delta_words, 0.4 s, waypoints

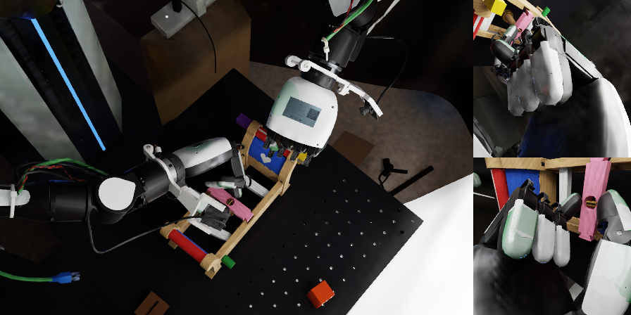R -12 836 287, 23 96 -13, -60 4 -80, 18, tips 38 93 69, 39 50 73, 24 75 5, 40 72 -8, 55 70 -19. L 84 751 381, -33 91 23, -38 10 -92, 32, tips 17 -102 82, 18 -43 83, 14 -73 18, 31 -73 7, 48 -74 -3. Camera 913, 0 91 41, 100 0 0

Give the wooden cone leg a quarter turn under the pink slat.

R right 1 down 7 away 1 tipaway 0 close 18t500501500i500500500m500500499l500500500 L right 0 tipaway 0 open 5i500499500m500500500r500500500
